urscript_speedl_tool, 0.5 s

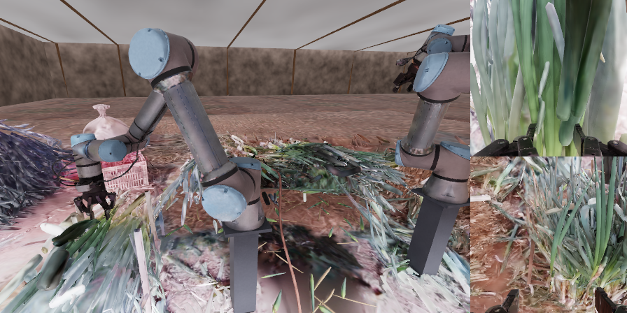R 887 64 1289, -10 87 48, -97 2 -24, 88. L -518 506 771, 5 100 -8, -98 4 -21, 47. Camera 628, 0 32 95, 100 0 0

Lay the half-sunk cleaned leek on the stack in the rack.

speedl(in_tool([0.000, 0.000, 0.000, 0.00, 0.00, 0.00]), a=5) # right
rq_move(0) # right
speedl(in_tool([-0.001, -0.004, -0.030, 0.00, 0.00, 0.00]), a=5) # left
rq_move(114) # left
